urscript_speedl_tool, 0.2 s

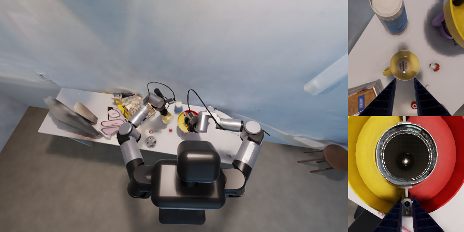R 143 1100 376, -11 97 24, 89 -1 45, 17. L -82 1102 516, 25 96 14, 48 0 -88, 33. Camera 1270, -1 92 40, 100 1 0

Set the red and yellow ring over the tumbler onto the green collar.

speedl(in_tool([0.000, 0.000, 0.000, 0.00, 0.01, 0.00]), a=5) # right
rq_move(255) # right
speedl(in_tool([0.000, 0.000, 0.000, 0.00, 0.00, 0.00]), a=5) # left
rq_move(170) # left
